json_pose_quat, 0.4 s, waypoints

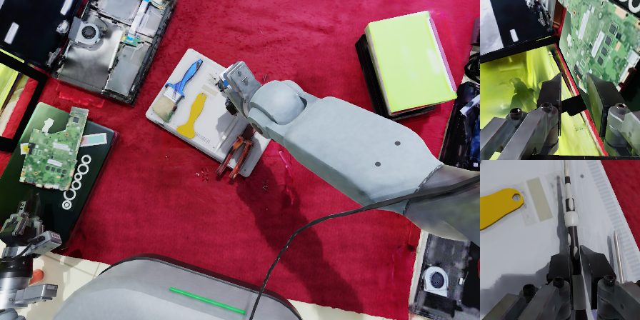R 511 97 66, 31 40 -86, 85 -52 7, 11. L 113 479 121, 84 39 -37, -34 -15 -93, 21. Camera 271 2 758, 11 3 -99, 28 -96 0
{"right": {"position": [0.511, 0.097, 0.066], "rotation": [0.097, -0.838, -0.479, -0.242], "gripper": 0.011}, "left": {"position": [0.113, 0.479, 0.121], "rotation": [0.473, -0.698, 0.447, -0.300], "gripper": 0.021}}

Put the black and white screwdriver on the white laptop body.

{"right": {"position": [0.513, 0.101, 0.055], "rotation": [0.096, -0.838, -0.478, -0.244], "gripper": 0.000}, "left": {"rotation": [0.473, -0.697, 0.447, -0.300], "gripper": 0.022}}
